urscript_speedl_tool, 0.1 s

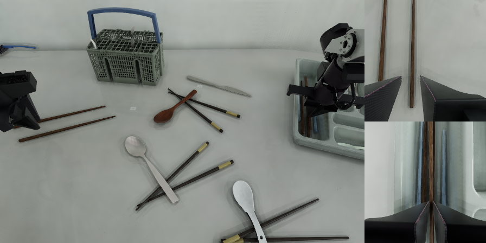R 348 434 451, 8 96 25, 95 0 -31, 7. L -373 415 405, 23 97 10, 37 0 -93, 25. Camera 467, 0 72 70, 100 0 0

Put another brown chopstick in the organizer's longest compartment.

speedl(in_tool([0.000, 0.000, 0.000, 0.00, 0.00, 0.00]), a=5) # right
rq_move(199) # right
speedl(in_tool([-0.025, 0.000, 0.092, 0.00, 0.00, 0.00]), a=5) # left
rq_move(181) # left
